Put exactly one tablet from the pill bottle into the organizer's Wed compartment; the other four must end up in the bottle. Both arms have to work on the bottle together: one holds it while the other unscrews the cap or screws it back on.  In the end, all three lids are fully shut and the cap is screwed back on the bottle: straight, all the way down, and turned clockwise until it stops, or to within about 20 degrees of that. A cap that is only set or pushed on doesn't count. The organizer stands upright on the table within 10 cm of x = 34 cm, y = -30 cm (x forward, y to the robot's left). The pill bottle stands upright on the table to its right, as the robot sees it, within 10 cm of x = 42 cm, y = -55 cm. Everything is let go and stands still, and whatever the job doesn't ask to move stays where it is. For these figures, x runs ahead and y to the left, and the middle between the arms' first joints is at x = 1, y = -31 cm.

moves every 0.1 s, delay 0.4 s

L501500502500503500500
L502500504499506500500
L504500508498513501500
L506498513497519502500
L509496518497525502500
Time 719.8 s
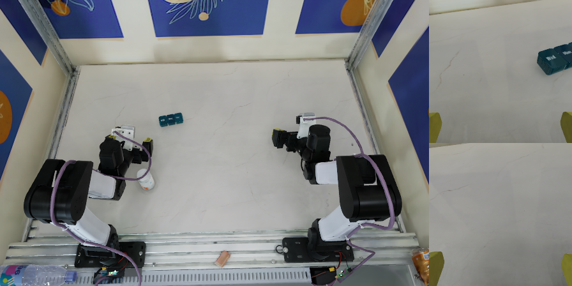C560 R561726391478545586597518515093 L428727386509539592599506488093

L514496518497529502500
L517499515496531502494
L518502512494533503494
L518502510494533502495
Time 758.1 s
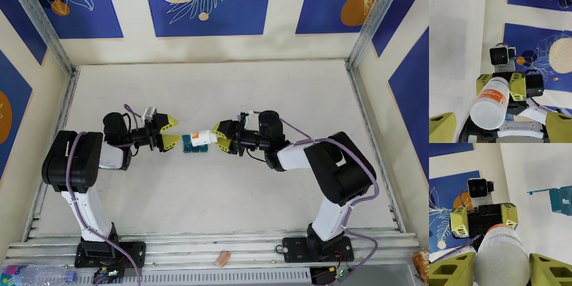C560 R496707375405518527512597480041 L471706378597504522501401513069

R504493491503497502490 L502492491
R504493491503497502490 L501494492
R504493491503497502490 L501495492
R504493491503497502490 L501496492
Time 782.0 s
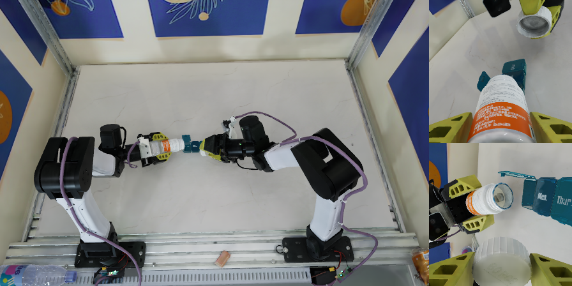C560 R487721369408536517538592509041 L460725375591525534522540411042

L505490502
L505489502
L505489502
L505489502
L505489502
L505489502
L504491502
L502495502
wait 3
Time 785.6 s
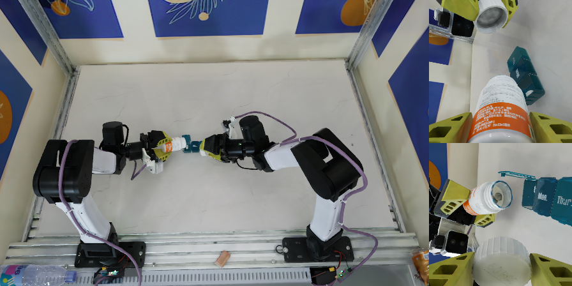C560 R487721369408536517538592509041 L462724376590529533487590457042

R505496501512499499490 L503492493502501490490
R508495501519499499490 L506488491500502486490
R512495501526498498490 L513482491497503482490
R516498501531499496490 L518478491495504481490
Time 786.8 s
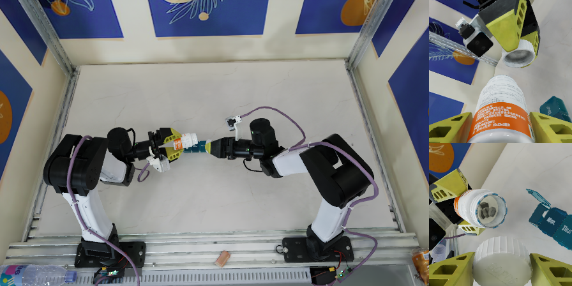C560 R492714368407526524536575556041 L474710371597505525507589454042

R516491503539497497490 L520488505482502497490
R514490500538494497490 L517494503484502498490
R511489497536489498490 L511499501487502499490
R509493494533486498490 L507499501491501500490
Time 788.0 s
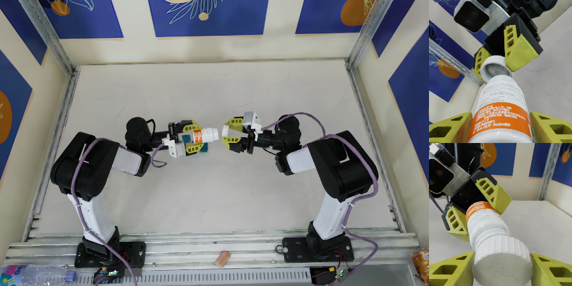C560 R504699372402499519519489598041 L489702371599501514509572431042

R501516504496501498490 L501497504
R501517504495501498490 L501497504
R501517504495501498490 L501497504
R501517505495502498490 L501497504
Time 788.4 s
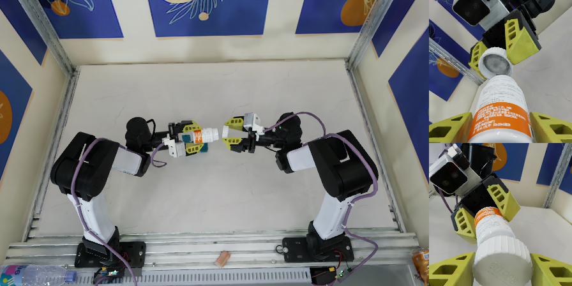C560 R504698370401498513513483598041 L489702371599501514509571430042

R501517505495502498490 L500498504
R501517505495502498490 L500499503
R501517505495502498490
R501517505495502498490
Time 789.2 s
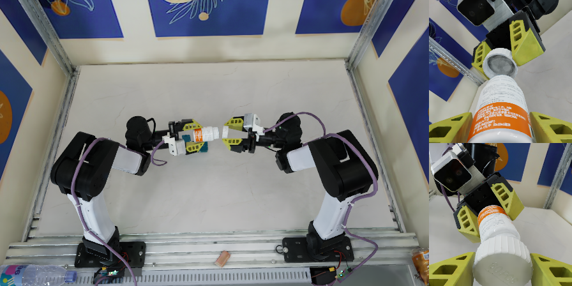C560 R503698370401498512512483598041 L490701372599501513509570429042

R501504502
R501504502
R501504501
R501504501
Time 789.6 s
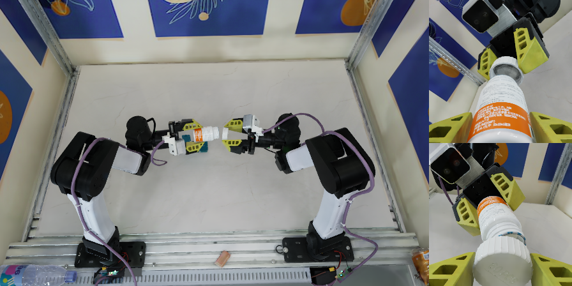C560 R503701370401500513512485598041 L490701372599501514509570429042

R501504501
R501504501
R501504501
R501504501
R501503501
R501502501
R501502501
hold
R495501500 L500500500
R490500499
R488500501
R487500502
R488500505
R490500508
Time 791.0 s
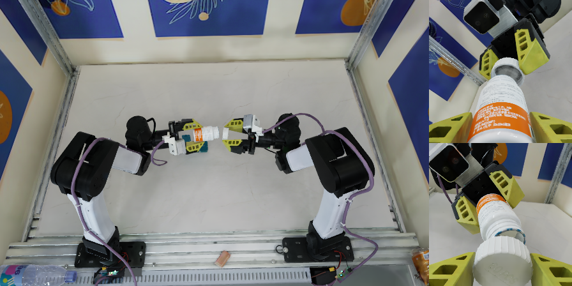C560 R504702371401500513513485598041 L490701372599501514510570429042

R491500508499499500490
R491501507498497499490
R492501503498493499490
R493500500498489499490 L500500497
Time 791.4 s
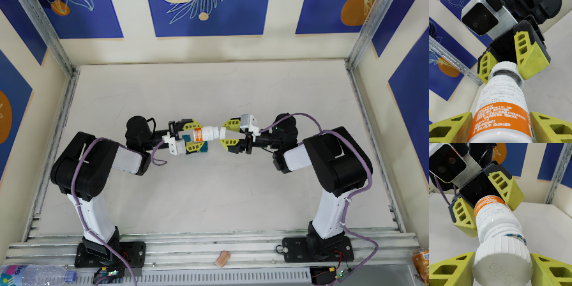C560 R502702372401500514513485598041 L490701372599501514510570429042

R495502497498486499490 L500501496
R496502496498485499490 L500501496
R498502496497484499490 L500501495
R498502495497484499490 L500501495
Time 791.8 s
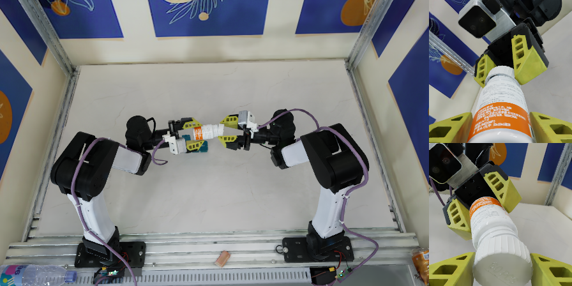C560 R500701374401500511510484598041 L490700373599500516511570429042

R496502494497484499490 L500501495
R495502493497484499490 L500501496
R493502493497489499490 L502501496
R492502493496494499490 L503501496
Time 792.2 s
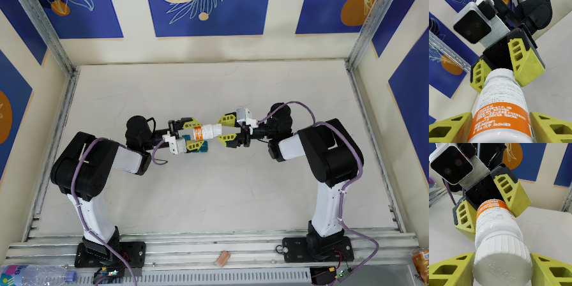C560 R499701374400499497497484599041 L490700373599500516511570430042

R492502494496499498490 L505501496
R492502495496501498490 L506501496
R492502495492500498490 L506501497
R494502496488501497490 L505501497
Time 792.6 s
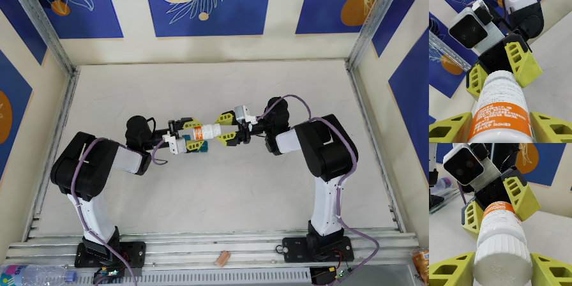C560 R498701374401499486486482597041 L490700373599500516511570430042

R494501496481501496490 L504500498
R494501497476501495490 L504500498
R494502497470501495490 L505500498
R494501497467501494490 L505500498
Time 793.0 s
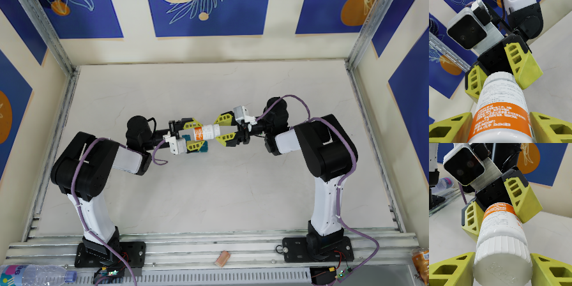C560 R497702373401499485485483597041 L490701373599500516511570429042

R494501497460501493490 L504500498
R494501497455501493490 L504500498
R494501497446501491490 L504500498
R494501497439501490490 L505500498
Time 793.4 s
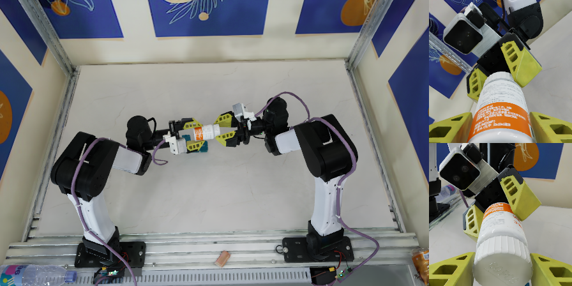C560 R497702373401499485485499599041 L490701373599501516511570429042

R494501497435501490490 L505500498
R494501497431501489490 L504500498
R494501498436501490490 L504500498
R494502498440501490490 L504500498
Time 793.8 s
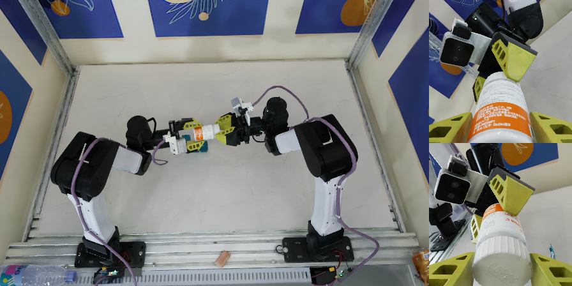C560 R497701373401499485486537592041 L490701373599501516511570429042

R493502499448502491490 L504500499
R493502499454502492490 L504500499
R500500500500500500490 L500500500500500500490
R500500500500500500490
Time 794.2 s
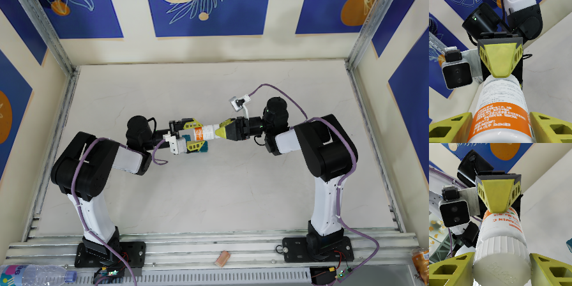C560 R497701373401499485490579560040 L490701373599501515511568428042

hold
R498500499
R498500499
R496500498495500499490 L502500500
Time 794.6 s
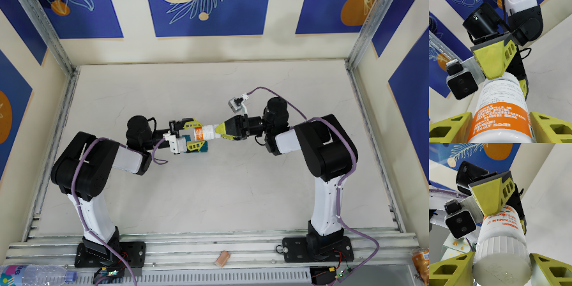C560 R497700373401499484493591540040 L490701373599500515511567427042

R495500499490500498490 L503500500
R496500500486500498490 L503500500
R496500500482500497490 L503500500
R496500500479500497490 L503500500
R496500500478500496490 L503500500
R496501500477500496490 L502501500
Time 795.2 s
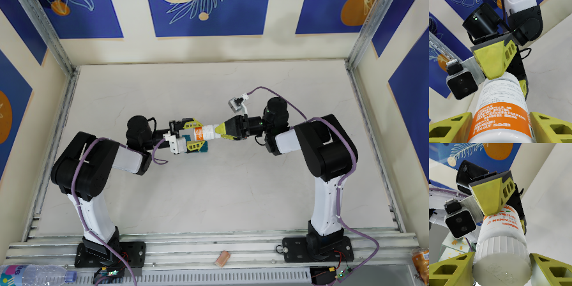C560 R497700373401499484493592540040 L490701373599500515511567427042

R496501500476500496490 L502501500
R496501499475500495490 L502501500
R496501499474500495490 L502501500
R496501499477500496490 L502501499
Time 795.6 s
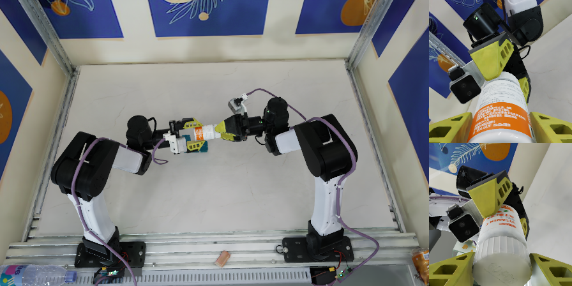C560 R498700373401499484494596528040 L490700373599500515511567427042

R500500500500500500490 L500500500500500500490
R500500500500500500490 L500500500500500500490
hold
hold
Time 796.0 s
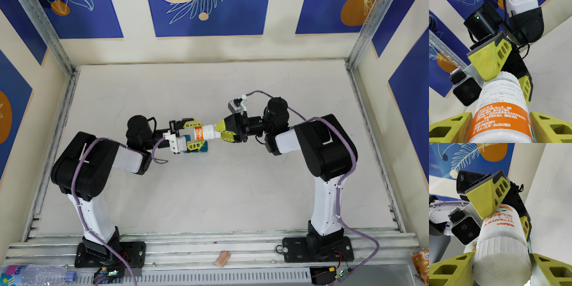C560 R498700373401499484496598518040 L490700373599500515511565425042

L500501500500500500528
L500501500500500500528
L496501499500500500525
L489501500
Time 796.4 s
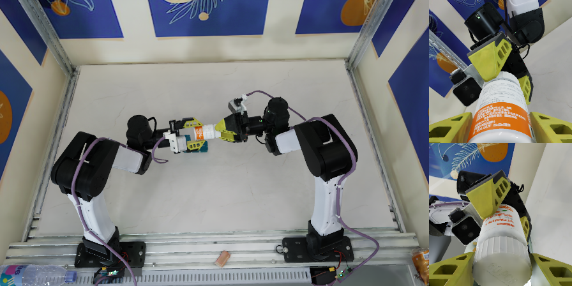C560 R498700373401499485496598518040 L490700373599500515511565425042

R503501501499500498490 L478501500
R507501501499499497490 L470502498
R516501503502498493490 L460505497495498502500
R523497504506497490490 L458508495492499504500
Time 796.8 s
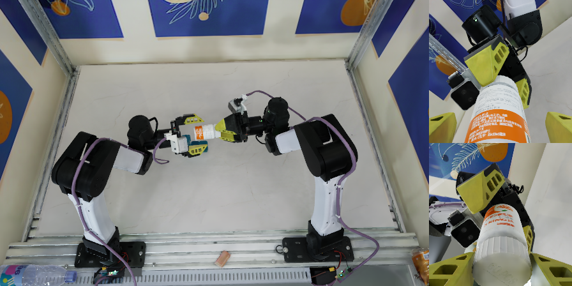C560 R498700373401499485496598518040 L491700372599500514510566426069

R533493505511495483490 L462512496486499508500
R540497500512492477490 L467517498481499511500
R547507496511490467490 L473526501474498514494
R555511495512488458490 L476533505469497516494
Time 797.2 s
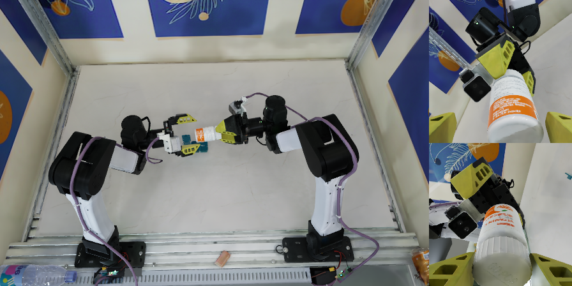C560 R499703375401503485501599514040 L484701374599501516511565425069

R563516494514486449490 L476538505465496518494
R570523491513484442490 L475542502462495519500
R575526485511481437490 L473547501460494520495
R578526481510479434490 L472554498457493521500
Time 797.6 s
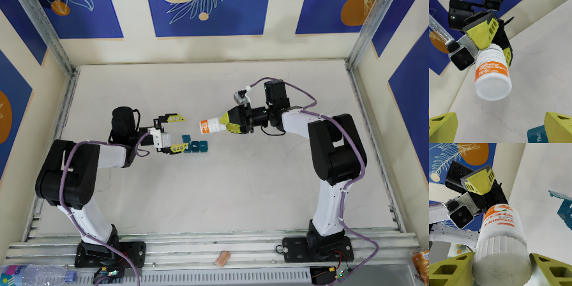C560 R503701382402515488511596524040 L476705377598514517506558419065

R577524479508479436490 L473551493459493519500
R571525477504481441490 L474542491463494517500
R562527479501486448490 L478530489470495512500
R556527488501489452490 L481523488475495509500
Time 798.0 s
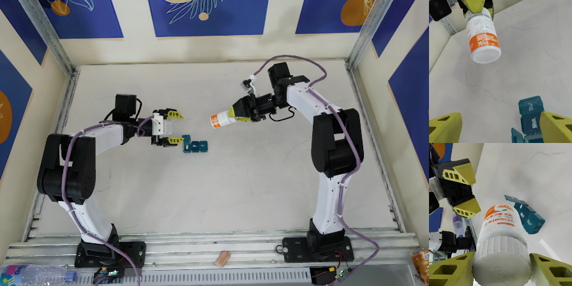C560 R512705390413550493544581539040 L472712383593535515501538407059

R546522494503490458490 L484515486480495505500
R540518498504491463490 L487509487484496502500
R534516498503492471490 L489505489488496500500
R530517499502494476490 L490504491490496499500
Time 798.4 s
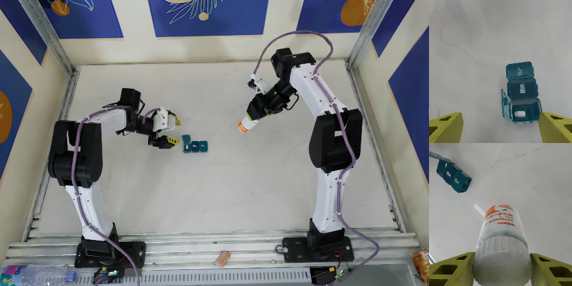C560 R531710390454589494573542554041 L468723386585553508500514401058

R524520498500495483490 L490503492490496499500
R518524496499496488490 L490503492490496499500
R513524496498496492490 L490503492490497499500
R510521497498497494490 L491503492490497499500
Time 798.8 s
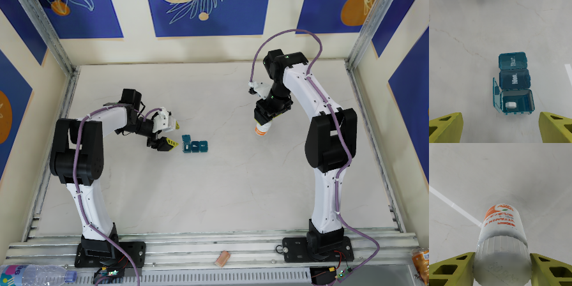C560 R541715392486599498579512560040 L467725384582557505501507400058

R508516498499497496490 L491502492491496498500
R507514497498497496490 L491502492491496498500
R506512495497497497490 L491503492491496498500
R505509494497498497490 L491503492491496498500
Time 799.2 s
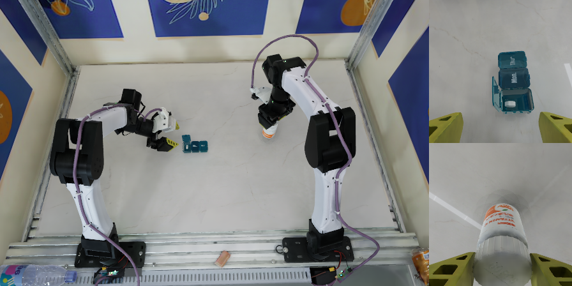C560 R545720392496600499579503562040 L467726384582557504500507400058

R505508493497498498490 L491503492491496498500
R505508492496498498490 L491503492491496498500
R505508492496498498490 L491503492491496498500
R504507493496498498490 L492502491491497498500
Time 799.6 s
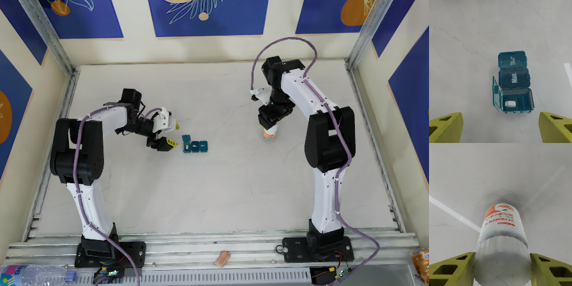C560 R546722393498600501578501563040 L467726384582557504500507400058

R504507492496498498490 L496502491492498498500
R504507492496498498490 L500502491493499498500
R504507492496498498490 L502501493495500498500
R504506492496498498490 L502501493495500498500
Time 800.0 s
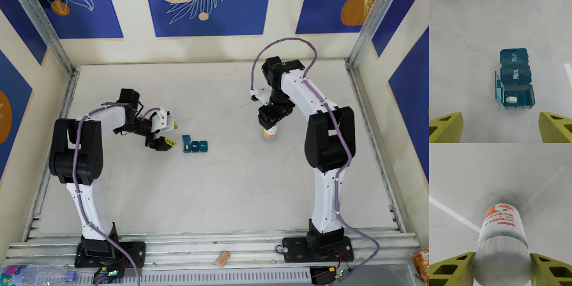C560 R546722393498600501578501563040 L465726385582557505502506400058

R504506493496499498490 L502501494496500498500
R504506493496499498490 L502501495496500498500
R504506493496499498490 L502501495496500498500
R504505493497499498490 L502501495496500498500
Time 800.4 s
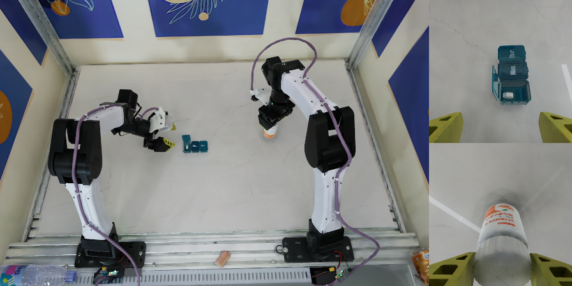C560 R546722393498600501578501563040 L464726384582558504503503400058

R503505493497499498490 L502501495496500498500
R503505493497499498490 L502500495497500498500
R503504493497499499490 L502500496497500498500
R504504493497499499490 L502500496497500498500
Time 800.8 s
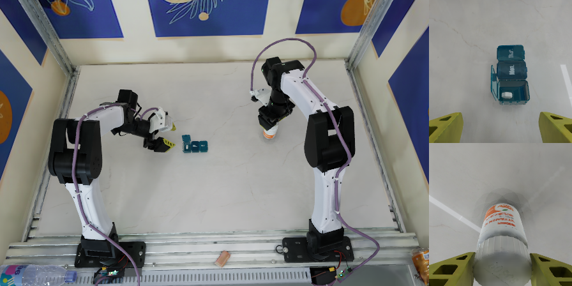C560 R546723393499600500577501563040 L464726384582558504503502400058

R504504493497499499490 L502500496497500498500
R503504494497499499490 L502500496497500498500
R502503494497499499490 L502500496497500498500
R502503494497499499490 L502500497498500498500
R502503494497499499490 L501500497
R502503494497499499490 L501500497
R502503494497499499490 L501500497
R502506494 L501500497
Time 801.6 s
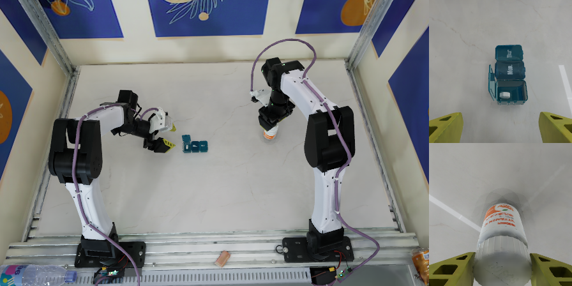C560 R547723393499600500577501564040 L464726383582558503503501400058

R502508494 L501500497
R502511494 L501500497
R502511496 L501500498
R501508499
R500505502
R500503502501500500540
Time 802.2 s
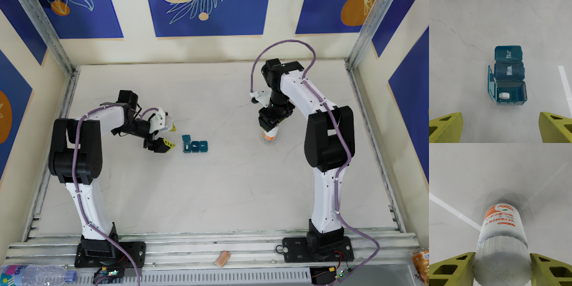C560 R547724392499600498577501564040 L464726383582557503503501400058

R500502502501500500540
R500502501501500500536
R500502501501500500505
hold
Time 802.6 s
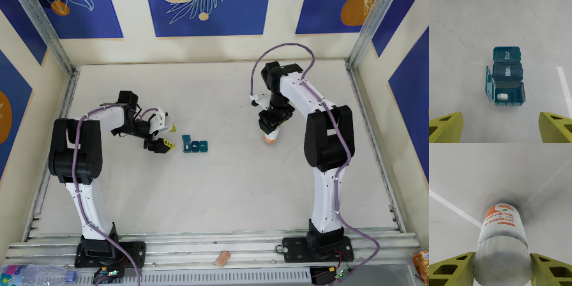C560 R547726391500600497577502564043 L464726383582557503503500400058

hold
hold
hold
R500494501
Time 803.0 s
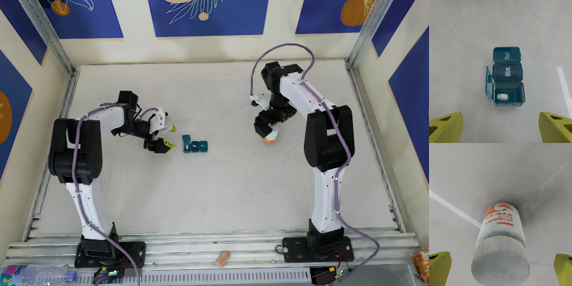C560 R547726391500600497577502564081 L464726383582556503503500400058

R500487501
R500475501
R500463501
R498456500
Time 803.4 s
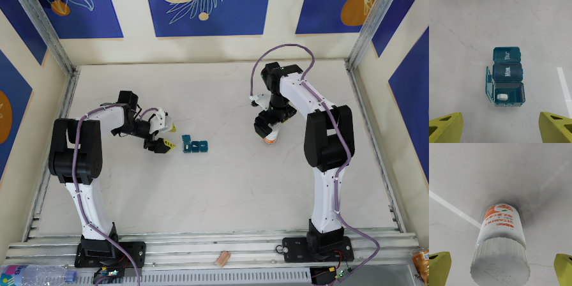C560 R547727391500600497577502564081 L464726383582556503503500400058

R497456496
R490465490497500499500
R483473486496500499500
R473486483496496502500
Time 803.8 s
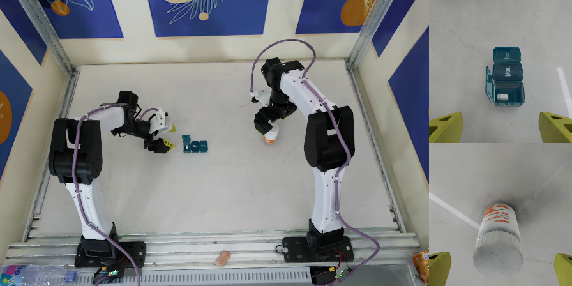C560 R547721393499600500577501564081 L464726383582556503503500400058

R466494482498494506500
R464499485501491512500
R463501486504488516500
R459494491508485521500
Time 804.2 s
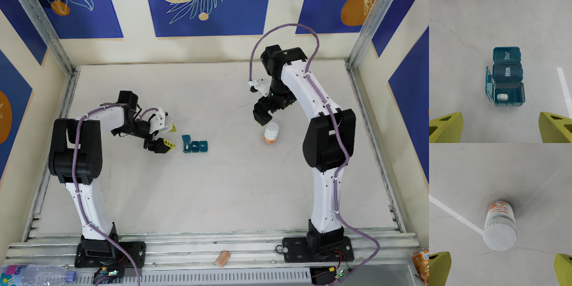C560 R544711393499600502575500566081 L464726383582556503503500400058

R454484497513483525500
R450479500515482527500
R449482499515481528500
R449485499514481528500
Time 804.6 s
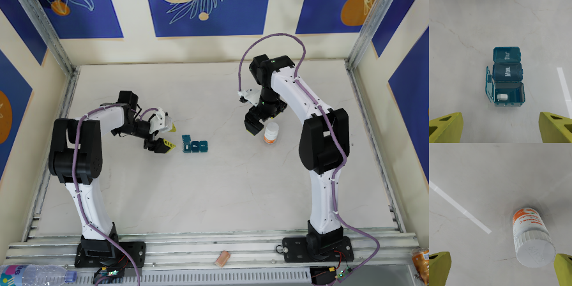C560 R536717387495600497569506572081 L464726383582556503503500400058

R449486499514480528500
R449488500514480528500
R449490500515480529500
R449492499515479529495
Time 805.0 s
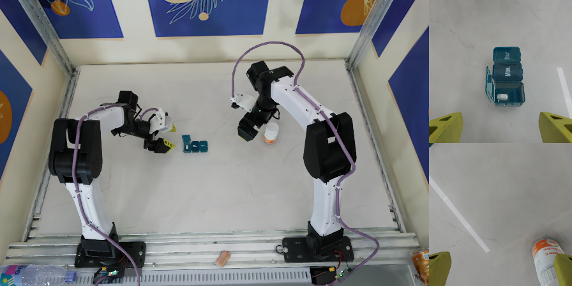C560 R527719385477597501556512582081 L464726383582556503503500400058

R448492499516479530495
R447490500516479530500
R449490500515480529500
R458486502513484524500
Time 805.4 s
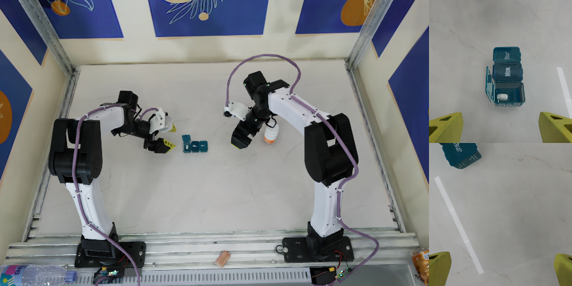C560 R517725382459591501539516591081 L464726383582556503503500400058

R463489501511485522500
R467494499508487519500
R470498497506487517500
R472499495505488516500
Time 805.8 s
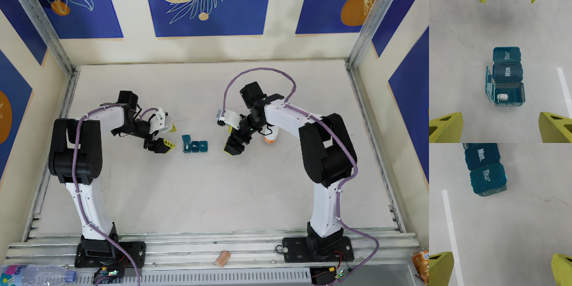C560 R507729381441581501520513597077 L464726383582556502503500400058

R475496495504489515500
R477494495504491514500
R478493496503491513500
R479494495503491512500
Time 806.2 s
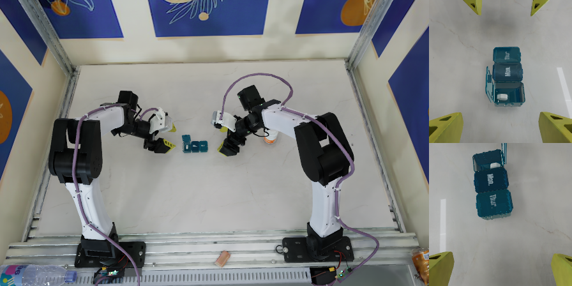C560 R501730381432573501510508599077 L464726383582556502503500400058

R479495494503491512500
R482493494502492511500
R484492494502494509500
R487491495501495508500
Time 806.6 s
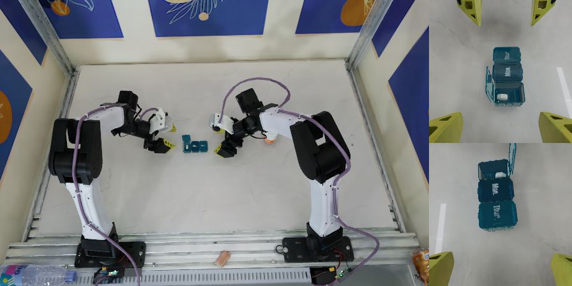C560 R498732381427569499504505600077 L464726383582556502503500400058

R488491495500495507500
R489491495500495507500
R489491495500495507500
R489491495500496507500
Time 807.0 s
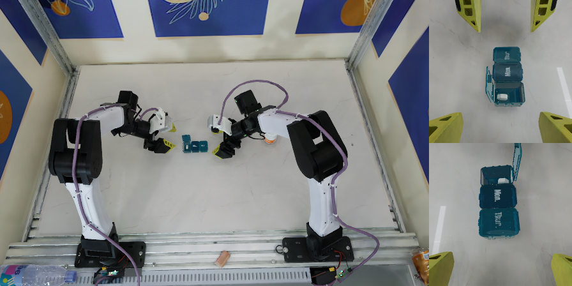C560 R496733381425566499501503600077 L464726383582556502503500400058

R489491495500496507500
R489491495500496507500
R489491495499496507500
R489491495499496506500
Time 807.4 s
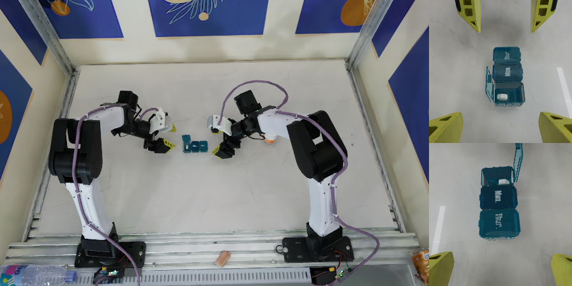C560 R495733381425566498501503600077 L464726383582556502503500400058

R489491494499496506500
R489491494499496506500
R489491494499496506500
R490492495499496506500
R490492495499496506500
R491492496499496506500
R492493497500497505500
R492493497500497505500
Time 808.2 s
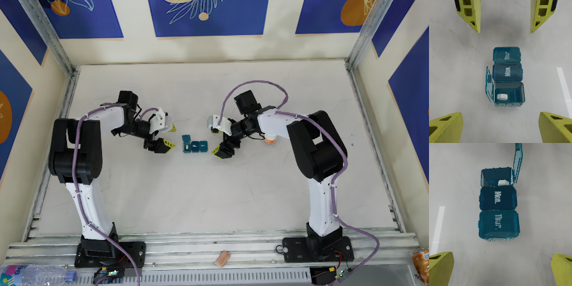C560 R495733381424565498500503600077 L464726383583556502503500400058

R492493497500497505500
R492493498500497505500
R492493498500497505500
R492493498500497505500
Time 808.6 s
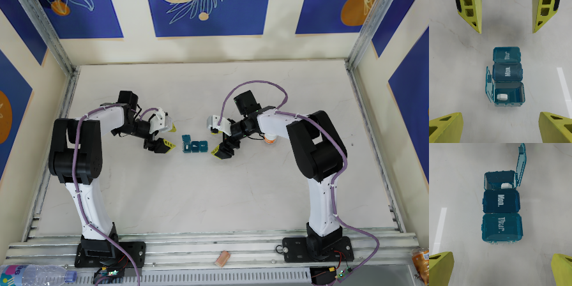C560 R495733380424565497499503600077 L464726383583556502503500400058

R492493498500497505500
R492493498500497505500
R493494499500498504500
R495494500501498503500
R497495501
R498496502
R498496502
R498497502
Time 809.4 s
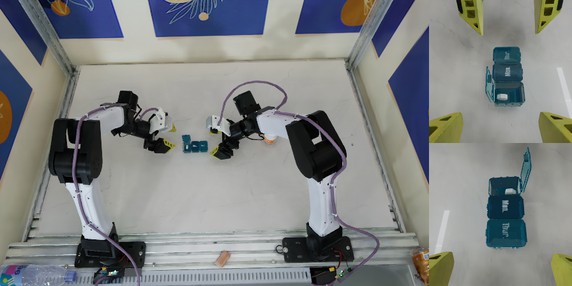C560 R493732379422562495497504600077 L464726383583556502503500400058

R488504502 L507502499
R477512501 L513503499
R472516501501499500493 L519504500500499500500
R472515504501500500493 L524502503
R478508510502503500488 L526501506504499500500
